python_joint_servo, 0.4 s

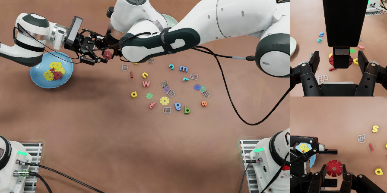R joints 43 33 17 -97 -3 147 71, 388 132 191, 8 34 -94, -21 -92 -34, 39. L joints 46 46 -70 -137 -58 145 139, 392 131 183, -21 -92 -33, -98 22 1, 70. Camera -214 -5 1083, 42 -1 -91, -2 -100 0
right.servo_j([0.751, 0.571, 0.299, -1.685, -0.055, 2.562, 1.237])
right.gripper.move(0.039)
left.servo_j([0.807, 0.797, -1.222, -2.384, -1.017, 2.538, 2.428])
left.gripper.move(0.070)

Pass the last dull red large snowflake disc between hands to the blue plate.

right.servo_j([0.750, 0.564, 0.299, -1.693, -0.054, 2.563, 1.238])
right.gripper.move(0.000)
left.servo_j([0.807, 0.797, -1.222, -2.384, -1.015, 2.538, 2.428])
left.gripper.move(0.030)
